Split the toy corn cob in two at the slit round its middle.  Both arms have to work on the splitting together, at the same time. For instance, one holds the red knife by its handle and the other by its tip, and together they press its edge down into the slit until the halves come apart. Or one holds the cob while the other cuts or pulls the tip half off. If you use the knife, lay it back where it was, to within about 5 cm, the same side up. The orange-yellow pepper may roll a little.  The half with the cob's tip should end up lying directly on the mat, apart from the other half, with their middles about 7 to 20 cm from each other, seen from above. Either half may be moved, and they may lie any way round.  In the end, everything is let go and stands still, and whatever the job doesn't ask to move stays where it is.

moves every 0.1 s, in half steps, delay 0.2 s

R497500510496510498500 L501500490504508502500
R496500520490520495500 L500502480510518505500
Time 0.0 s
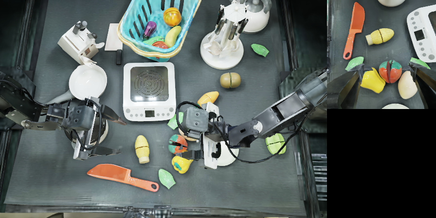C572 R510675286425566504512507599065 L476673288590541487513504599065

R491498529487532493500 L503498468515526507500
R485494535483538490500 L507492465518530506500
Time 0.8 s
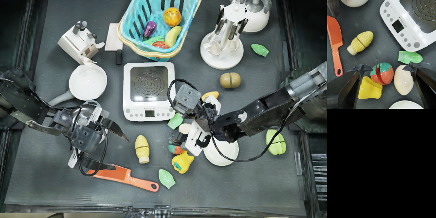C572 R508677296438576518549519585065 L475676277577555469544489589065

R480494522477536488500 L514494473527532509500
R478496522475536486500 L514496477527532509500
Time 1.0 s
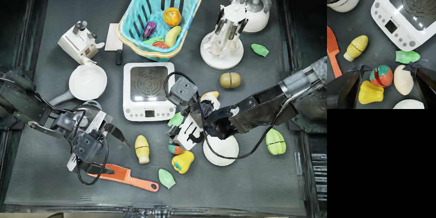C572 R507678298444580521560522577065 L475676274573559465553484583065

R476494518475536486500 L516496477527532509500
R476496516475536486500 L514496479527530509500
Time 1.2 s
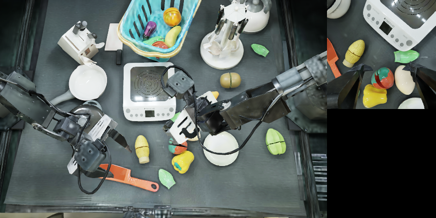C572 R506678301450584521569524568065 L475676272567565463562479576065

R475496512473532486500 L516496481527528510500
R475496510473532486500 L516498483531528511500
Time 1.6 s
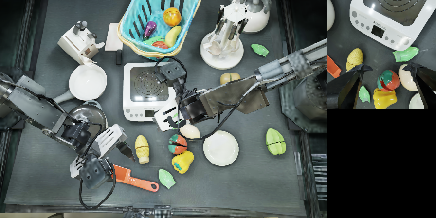C572 R504679304465592517585524547065 L476678268554576464577472558065

R472498501471524485500 L515498487533528513500
R468498499471522487500 L515498489533526515500
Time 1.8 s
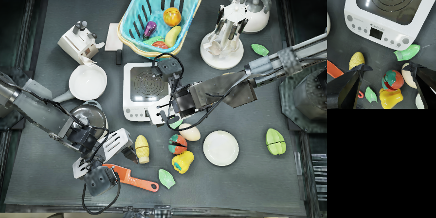C572 R502680305471595513590522537065 L478679268548582469582470548065

R466498493473518486500 L517500493535524515500
R467500489473516486500 L516500495535520517500
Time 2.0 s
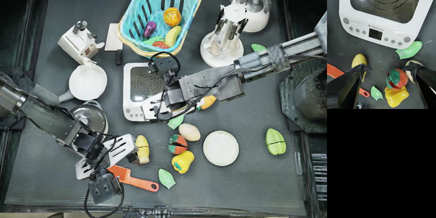C572 R501681305478597507594519528065 L478680268541587474588470538065

R465498483473514486500 L518500502534518519500
R465500483473512486500 L520500506536516519500
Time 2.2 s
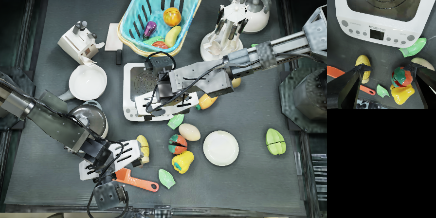C572 R498683305483599501596516521065 L479682268534592481592472529065

R464502475475506486495 L521500514536510521500
R460500472477504488495 L521502514536508523500
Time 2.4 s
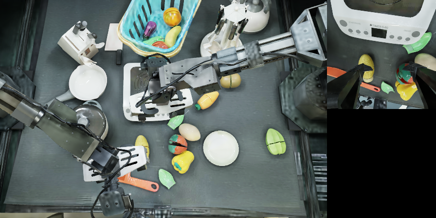C572 R496684303489599494598512515065 L480683269526596490595476521065

R463500467481500490500 L520504520532504523500
R465498469483498492500 L518500520526500520500
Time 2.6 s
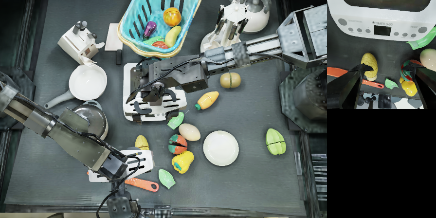C572 R494686301495599487599507512062 L482685270518598501597482516065

R470496471486496495500 L516496518521498516500
R474492478490496499500 L517492516515498511495
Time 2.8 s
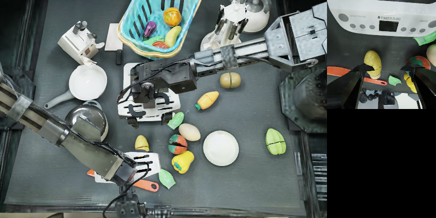C572 R491687299499598481599503512060 L483687272510599511598488514065

R476488480492496501500 L515490515511498509495
R480488482494498501500 L515490515509496507500
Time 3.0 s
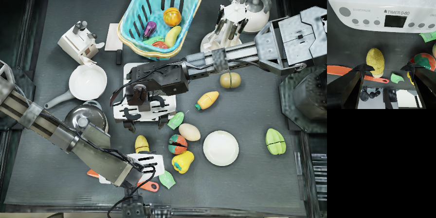C572 R490688297502598479599501512060 L483688273506599516599492513065

R482488482496496502500 L516488518507496507500
R482488482496496502500 L517488516508496505500
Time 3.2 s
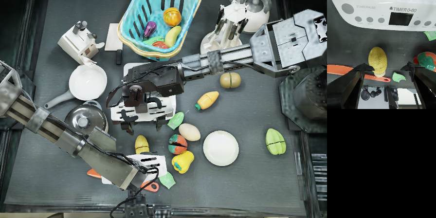C572 R489689296503597477599500513060 L484688274502598520599496513061

R482488480496496502500 L515488515506496505500
R484486478496496502500 L513488513506496505500
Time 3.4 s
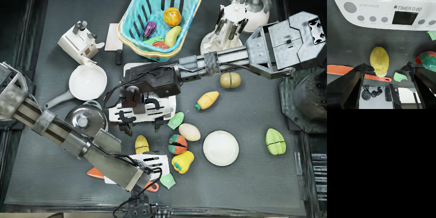C572 R487690295505597475599499513060 L484689276498597524599499514061

R488482481496496504500 L513486511
R491480485497496506500 L512482505
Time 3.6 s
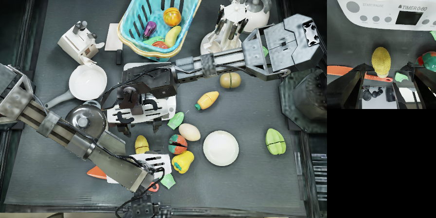C572 R486691294506597475599497514060 L485690276495596526599501515061

R491480491497498506500 L512480503
R491480491497498506500 L512480503
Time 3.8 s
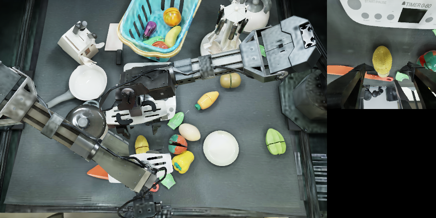C572 R486691294507596474599497514060 L485690277493596528599502516061

R491480489497498506500 L510480503
R491478489499498506500 L510480503
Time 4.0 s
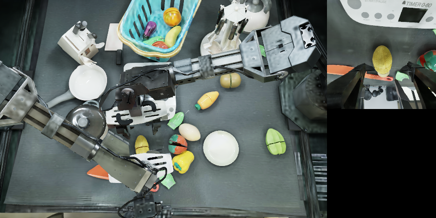C572 R486691293507596474599497514060 L485690277493596528599502516061

R493482491 L508482503
R497486494 L506484501
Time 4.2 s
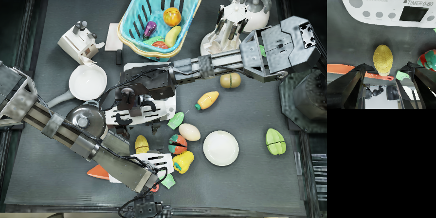C572 R486690293506596474599497514060 L485690277493596528599502516061

R498488498 L504486498
R498490502 L502490498
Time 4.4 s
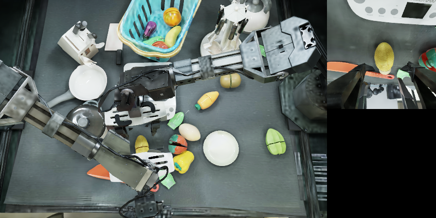C572 R485690292506596474599498515060 L486689278493596528599502516061

R498492500 L500494500
R500494502 L500496500
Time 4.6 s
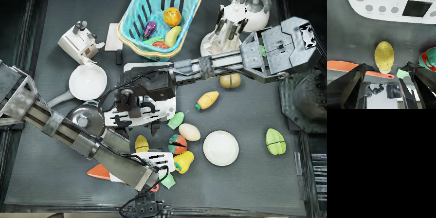C572 R485689292505596474599499515060 L486689278494596527599501516061

R500498502
hold
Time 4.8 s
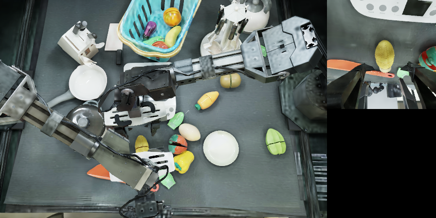C572 R485689292505596474599499515060 L486688277494596527599501516061

hold
hold
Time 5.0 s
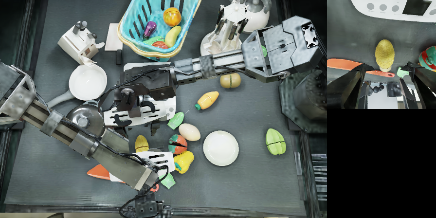C572 R485688292505596474599499515060 L486688277495596527599501516061

hold
R500512498500498500500 L504512504
R499522494 L507522511500498500500
R501536490 L505538512
R505552486 L499550516
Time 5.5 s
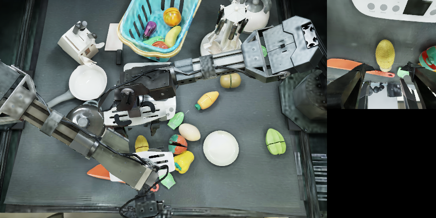C572 R485688292504596473599500515060 L487688278495596527599500516061

R510562483 L497556516
R511562485 L495558514
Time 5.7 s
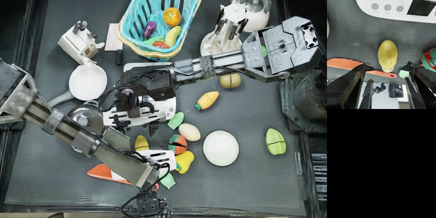C572 R484689292502596474599502515060 L488689279496596526599499517061

R511554487499498494500 L495550512
R511548489499498494500 L493544509
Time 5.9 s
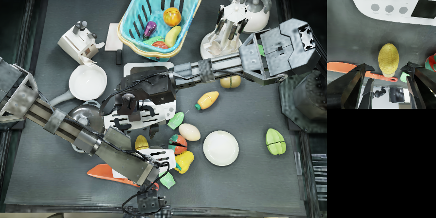C572 R484693290502596474599502515060 L488693280496596526599499517061

R511538493501498494492 L493532507502498504493
R511528495500498496492 L493526507502498504493
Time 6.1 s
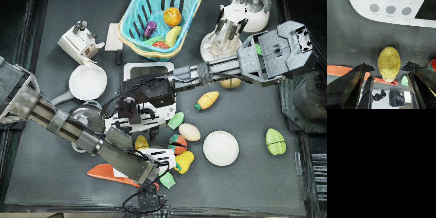C572 R484696290502596473599502516060 L488695280496596526599499516061

R510522497500498496495 L493522505502498504495
R510522497 L494520503
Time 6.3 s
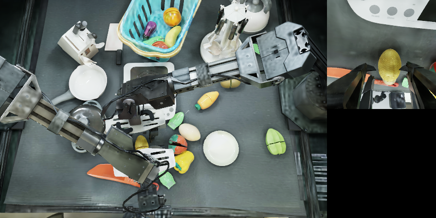C572 R484697289503596473599502516055 L487696281496596526599499516057

R510520497 L494518501
R510520497 L494520501
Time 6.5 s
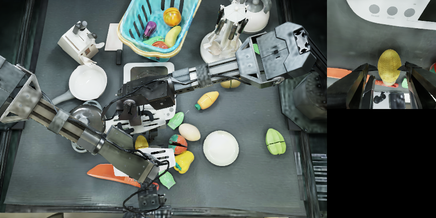C572 R484697289503596473599502516053 L488697281496596526599499516054

R506516499500500496493 L496514502502500502492
R504512498500500496493 L496510502502500502492
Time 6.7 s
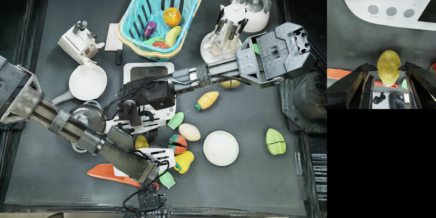C572 R484698289503596473599501516053 L487698281496596526599500517054

R504506500500500498495 L498504500500500500495
hold
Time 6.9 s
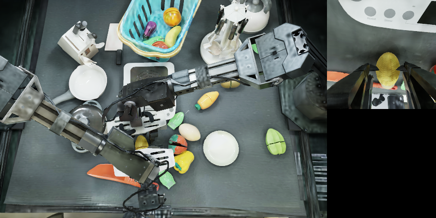C572 R485699289504596473599500516048 L487699281495596527599501517049

hold
hold
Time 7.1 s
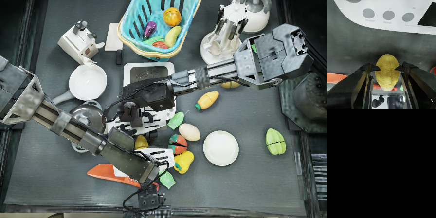C572 R485700289505596474599500516046 L487699281495596527599501517047

R500498500500500500463 L500498500500500500463
R500498500500500500463 L500498500500500500463
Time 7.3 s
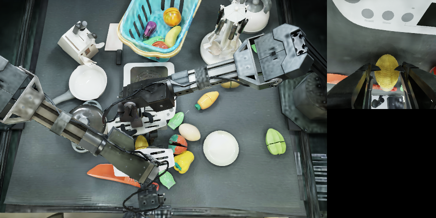C572 R485700289505596474599500516046 L487699281495596527599501517047

R500498500500500500476 L502498498500500500475
R500498500500500500479 L502498500500500500479
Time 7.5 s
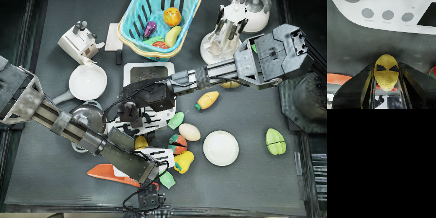C572 R485700289505596474599500516032 L487699281495596527599501517032

R498498500500500500479 L500500500500500500480
R498498500500500500479 L502498498500500500480
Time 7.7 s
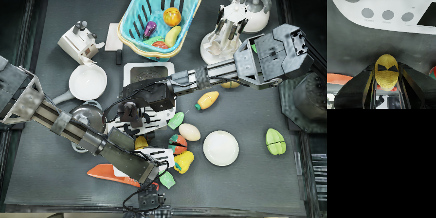C572 R485700289505596474599500516030 L487699281495596527599501517030

R500488502 L502490498
R497478506 L503478492
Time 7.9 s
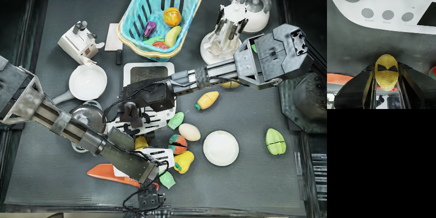C572 R485700289505596474599500516030 L487699281495596527599501517030

R495476510 L505476488
R494478518 L506478482
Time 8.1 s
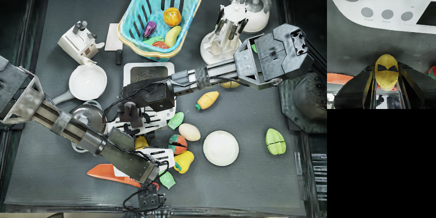C572 R486699289505596473599499517030 L487699281494596527598501517030

R492484523 L508482477
R489490531 L511488471
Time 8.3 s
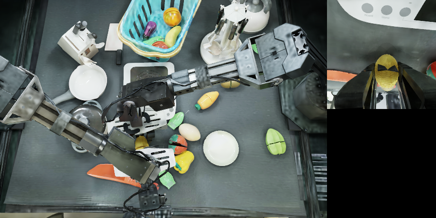C572 R486698289506596473598499517030 L487697281494596527598501518030

R485492537 L511494463
R482496541500504504490 L512498461
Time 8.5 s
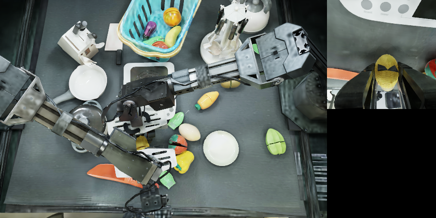C572 R486697289507596473598498518030 L488696281493596528598502519030

R483498537500504504490 L505502470
R488504521 L504506480
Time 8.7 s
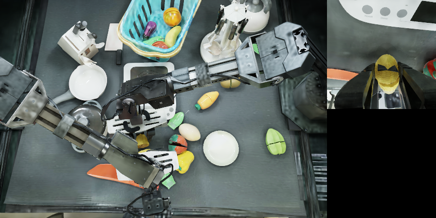C572 R486697291507596473598498518030 L489696278494596527598501519030

R489510513 L503510486
R491516513 L503514484
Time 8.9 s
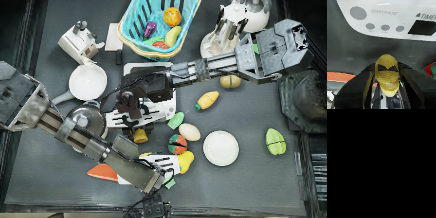C572 R485697294506596473599499517030 L490696277494596527598501518030

R491518513 L501514484
R491510511 L501508484
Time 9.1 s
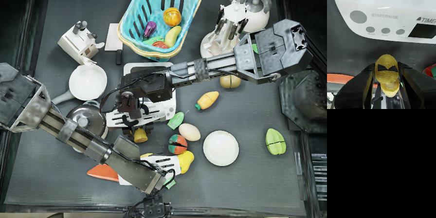C572 R485698294506596473598499517030 L490697276494596527598501518030

R491506511 L501504486
R493502509 L501500488
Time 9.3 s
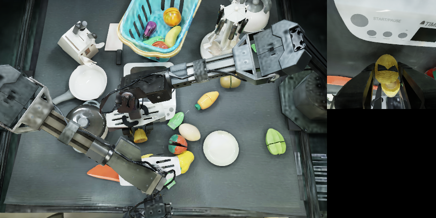C572 R485699294506596473598499518030 L490699276493596528598501518030

R491500509 L499500488
R491500509 L499498488
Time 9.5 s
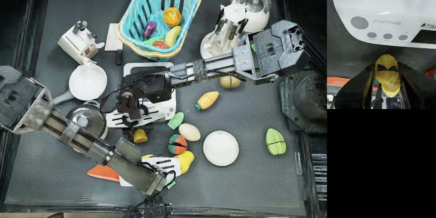C572 R485699294506596473598499518030 L490699276494596528598501518030

R493500511 L499498488
R493500507 L501498490
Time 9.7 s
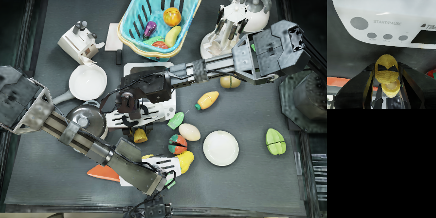C572 R484699294506596473598499518030 L490699276494596527598501518030

R495500506
hold
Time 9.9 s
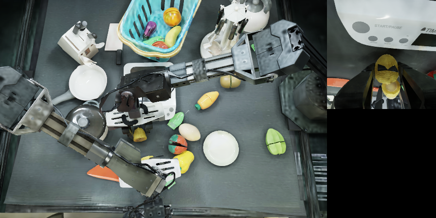C572 R484699295505596473599499517030 L490699275494596527598501518030

hold
hold
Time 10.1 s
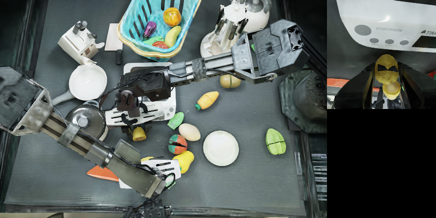C572 R484699295505596473599500517030 L490699274494596527598501517030

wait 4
R498500498500500500520 L498502500500500500521
R500500498500500500520 L498500502500500500521
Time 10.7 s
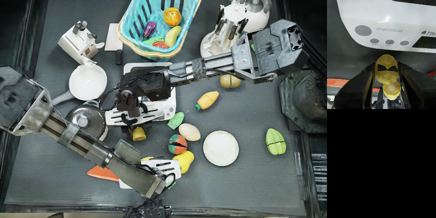C572 R484700295505596473599500517030 L490699274494596527598501517030

R500498500500502500516 L500500502500500500517
hold
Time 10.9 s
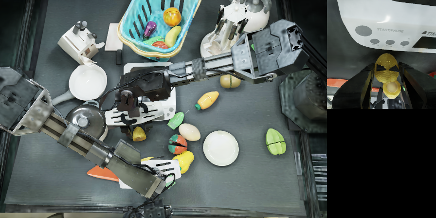C572 R484700295505596473599500517040 L490699274494596527598501517040

hold
hold
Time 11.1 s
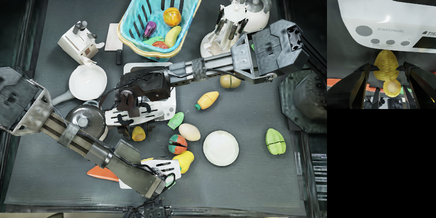C572 R483700295505596473599500517048 L490699274494596527598501517049

hold
R500476500 L498480502
R500458500 L500458500
R498428500 L500430500
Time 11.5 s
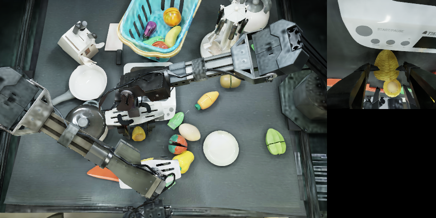C572 R484700295505596473599500516049 L490699274494596527598501517050

R494410499 L504408498
R496412502 L506408497
